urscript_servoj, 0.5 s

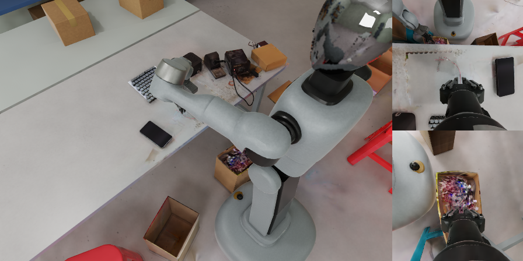R joints -44 72 -82 28 30 0 2, 277 -229 -447, 26 15 -95, 95 -20 23, 16. L joints -29 -74 103 -71 3 -31 47, 539 80 25, 0 -1 -100, -3 100 -1, 16. Camera -152 625 1105, 42 -39 -82, -68 -74 0
servoj([-0.7593, 1.2618, -1.4291, 0.4892, 0.5297, -0.0049, 0.0416]) # right
rq_move(214) # right
servoj([-0.5063, -1.2998, 1.8056, -1.2400, 0.0538, -0.5445, 0.8221]) # left
rq_move(214) # left

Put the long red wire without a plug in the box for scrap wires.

servoj([-0.7599, 1.2604, -1.4291, 0.4884, 0.5297, -0.0023, 0.0414]) # right
rq_move(212) # right
servoj([-0.4935, -1.2950, 1.8002, -1.2374, 0.0672, -0.5438, 0.8206]) # left
rq_move(212) # left
